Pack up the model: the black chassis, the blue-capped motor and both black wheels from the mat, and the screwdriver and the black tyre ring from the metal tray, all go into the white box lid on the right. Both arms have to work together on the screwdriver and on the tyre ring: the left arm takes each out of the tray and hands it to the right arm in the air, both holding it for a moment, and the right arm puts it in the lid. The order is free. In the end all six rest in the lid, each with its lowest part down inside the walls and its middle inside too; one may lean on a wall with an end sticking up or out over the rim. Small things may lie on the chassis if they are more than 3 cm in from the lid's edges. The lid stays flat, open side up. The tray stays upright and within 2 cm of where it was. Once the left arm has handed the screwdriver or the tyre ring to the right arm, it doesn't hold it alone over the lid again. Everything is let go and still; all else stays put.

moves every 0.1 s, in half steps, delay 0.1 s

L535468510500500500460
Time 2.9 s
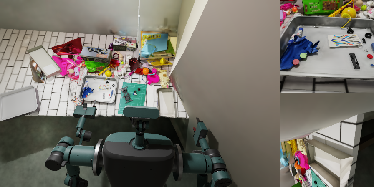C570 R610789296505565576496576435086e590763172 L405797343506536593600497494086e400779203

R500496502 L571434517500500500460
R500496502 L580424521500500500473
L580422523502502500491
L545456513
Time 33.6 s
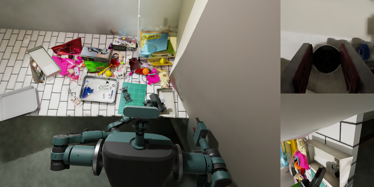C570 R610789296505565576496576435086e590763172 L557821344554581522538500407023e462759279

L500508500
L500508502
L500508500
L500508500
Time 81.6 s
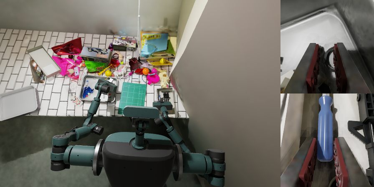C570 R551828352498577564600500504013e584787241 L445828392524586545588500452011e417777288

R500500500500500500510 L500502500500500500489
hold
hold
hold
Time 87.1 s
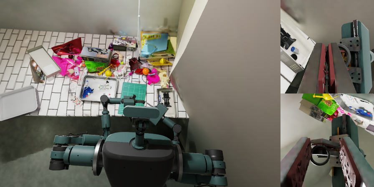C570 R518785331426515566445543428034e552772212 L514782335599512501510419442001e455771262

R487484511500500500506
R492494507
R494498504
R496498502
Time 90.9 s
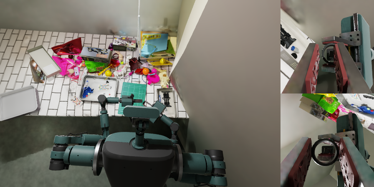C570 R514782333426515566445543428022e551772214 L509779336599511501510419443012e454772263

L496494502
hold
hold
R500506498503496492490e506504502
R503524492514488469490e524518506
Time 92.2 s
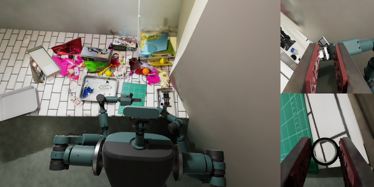C570 R549814327467579551585548481022e589788225 L508777337599511502510419442012e454771264

R639512509520464410490e590504524
R607500507514474433490e567500518
R562496504507486461490e541498509
R522498501503496486490e516498505
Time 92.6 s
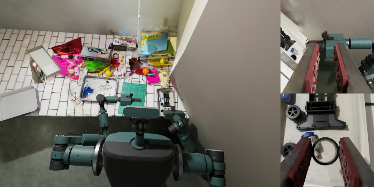C570 R571815329495583556600504502022e603789229 L508777337599511502510419442012e454771264

R504500500
hold
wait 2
R500510500
R500520500
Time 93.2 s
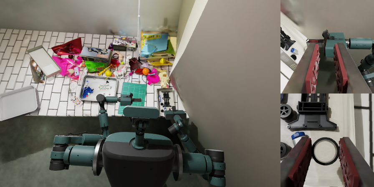C570 R572815329498582557600500504022e605788229 L508777337599511502510419442012e454771264

R500522500
R500518500
R502518500e516498499
R500516500e516498501
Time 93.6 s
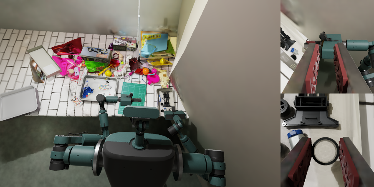C570 R572819329498582557600500504022e606788228 L508777337599511502510419442012e454771264

R500512500
R500510500
R500512498
R500512498
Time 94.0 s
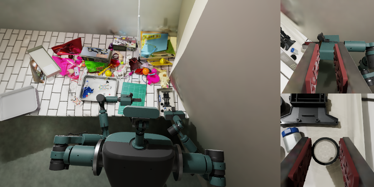C570 R573822329498582557600500504022e608788228 L508777337599511502510419442012e454771264

R500510500
R500508500
R500508500
R500508500
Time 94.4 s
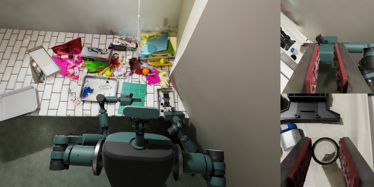C570 R572824329498582557600500504022e608788227 L508777337599511502510419442012e454771264

R500506500
R500506500
R502508500
R500508500
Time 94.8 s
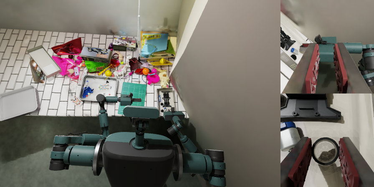C570 R572825329498582557600500504022e608788226 L508777337599511502510419442012e454771264

R500506500
R500506500
R500508498
R500506498
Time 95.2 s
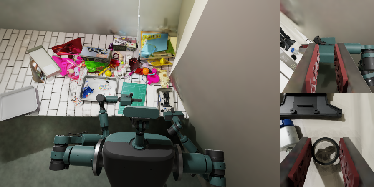C570 R572827329498582557600500504022e609788226 L508777337599511502510419442012e454771264

R500506500
R500504500
hold
hold
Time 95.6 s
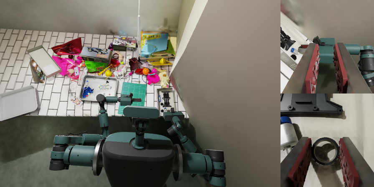C570 R572828329498582557600500504022e609788226 L508777337599511502510419442012e454771264

hold
hold
R500500500500500500514
R500500500500500500507
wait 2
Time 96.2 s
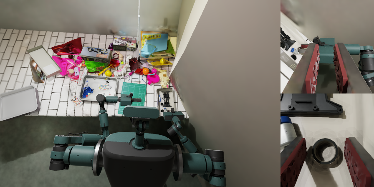C570 R572828329498582557600500504030e609788226 L508777337599511502510419442012e454771264

hold
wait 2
R501458480
R501414458
R503404450
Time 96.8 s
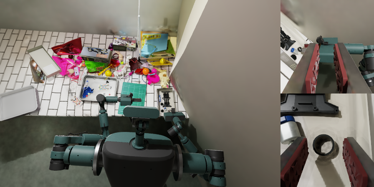C570 R573822326498582557600500503029e608788225 L508777337599511502510419442012e454771264

R503404450
R500444472
R500486494
hold
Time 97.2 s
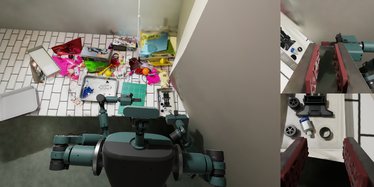C570 R573806318498582557600500503029e606788224 L508777337599511502510419442012e454771264

hold
hold
hold
hold
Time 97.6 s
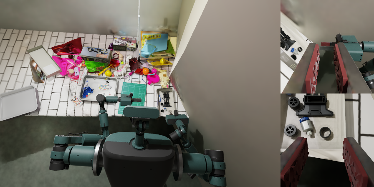C570 R573806318498582557600500503029e606788224 L508777337599511502510419442012e454771264

hold
hold
hold
hold
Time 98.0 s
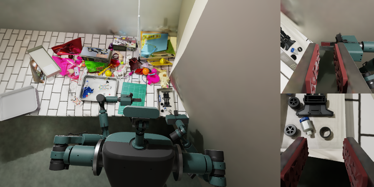C570 R573806318498582557600500503029e606788224 L508777337599511502510419442012e454771264

hold
hold
hold
hold
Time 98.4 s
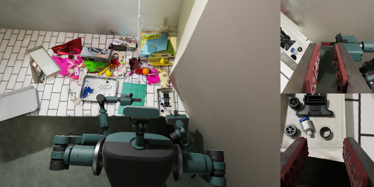C570 R573806318498582557600500503029e606788224 L508777337599511502510419442012e454771264

done
